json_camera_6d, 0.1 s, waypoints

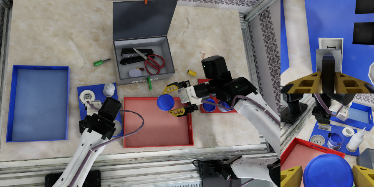R 96 29 698, -93 29 22, -30 -96 2, 59. L -186 131 771, -38 13 92, 92 -6 39, 13. Camera 860, 19 -21 -96
{"right": {"position": [0.096, 0.029, 0.698], "rotation": [-0.217, 0.043, -0.975, -0.295, -0.955, 0.024], "gripper": 0.059}, "left": {"position": [-0.186, 0.131, 0.771], "rotation": [-0.106, -0.990, 0.098, 0.921, -0.060, 0.385], "gripper": 0.013}}

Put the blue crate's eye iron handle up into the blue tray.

{"right": {"position": [0.095, 0.028, 0.698], "rotation": [-0.218, 0.038, -0.975, -0.293, -0.956, 0.028], "gripper": 0.019}, "left": {"position": [-0.189, 0.130, 0.774], "rotation": [-0.095, -0.991, 0.091, 0.907, -0.049, 0.417], "gripper": 0.000}}
